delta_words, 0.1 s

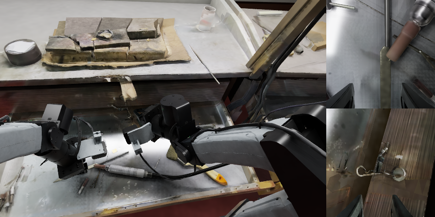R -31 487 312, -66 48 57, -32 -87 37, 30. L -201 585 181, 15 99 8, 43 1 -90, 47. Camera 615, 8 81 58, 100 -10 0

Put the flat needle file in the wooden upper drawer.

R tipaway 0 close 1 L right 1 down 19 near 9 tipnear 1 close 1
